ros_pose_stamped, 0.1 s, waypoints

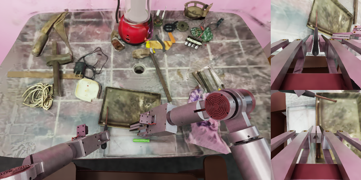R 517 -48 22, 6 52 -85, 99 -13 0, 2. L 484 57 57, 37 -26 -89, 16 -93 34, 16. Camera 355 -44 705, 42 -1 -91, -1 -100 1
right_pose: {position: {x: 0.5170, y: -0.0479, z: 0.0224}, orientation: {x: -0.722, y: -0.636, z: -0.204, w: 0.181}}
right_gripper: {position: 0.0019}
left_pose: {position: {x: 0.4843, y: 0.0572, z: 0.0566}, orientation: {x: 0.966, y: 0.111, z: 0.175, w: 0.154}}
left_gripper: {position: 0.0157}

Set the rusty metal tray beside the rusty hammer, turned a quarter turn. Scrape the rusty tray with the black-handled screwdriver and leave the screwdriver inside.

right_pose: {position: {x: 0.5171, y: -0.0483, z: 0.0222}, orientation: {x: -0.722, y: -0.635, z: -0.202, w: 0.183}}
right_gripper: {position: 0.0000}
left_pose: {position: {x: 0.5089, y: 0.0657, z: 0.0506}, orientation: {x: 0.967, y: 0.110, z: 0.171, w: 0.154}}
left_gripper: {position: 0.0000}
